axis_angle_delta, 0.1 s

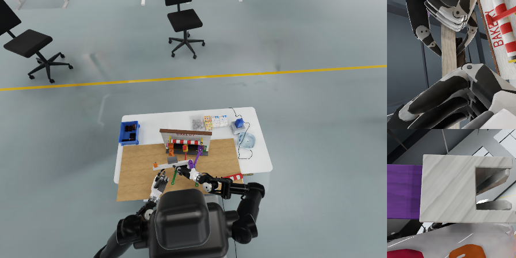R 330 89 303, 19 90 40, 74 14 -65, 22, tips -25 122 188, -26 167 195, -32 130 140, -50 131 137, -69 135 136. L 303 144 283, 68 -41 61, 72 20 -66, 31, tips 25 121 190, 26 172 195, 33 132 138, 50 134 137, 68 137 134. Camera 8 -25 1314, 49 -1 -87, -2 -100 0

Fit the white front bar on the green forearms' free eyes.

right position: 0.0 0.0 0.0; gripper: 0.0; thumb: 0.0 0.0 0.0; index: 0.0 0.0 0.0
left position: 0.0 -0.2 0.3; rotation: -0.59 -0.73 -0.35 0.5; gripper: 3.7; thumb: 0.0 0.0 0.0; index: 0.0 0.0 0.0
